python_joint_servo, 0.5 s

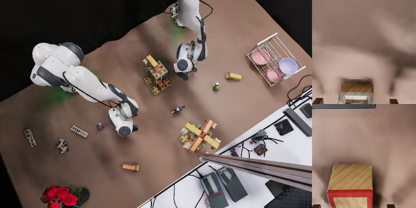R joints 36 32 -15 -120 33 123 17, 405 -288 19, -46 16 -87, -32 -95 0, 65. L joints -67 28 25 -131 4 130 26, 348 315 21, -17 46 -87, -94 -35 0, 66. Camera 724 -233 1329, -19 12 -97, 53 85 0
right.servo_j([0.636, 0.556, -0.262, -2.090, 0.568, 2.143, 0.293])
right.gripper.move(0.065)
left.servo_j([-1.163, 0.481, 0.441, -2.279, 0.071, 2.276, 0.445])
left.gripper.move(0.066)

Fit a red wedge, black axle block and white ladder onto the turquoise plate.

right.servo_j([0.634, 0.556, -0.263, -2.090, 0.568, 2.141, 0.293])
right.gripper.move(0.026)
left.servo_j([-1.163, 0.481, 0.441, -2.279, 0.071, 2.272, 0.446])
left.gripper.move(0.025)
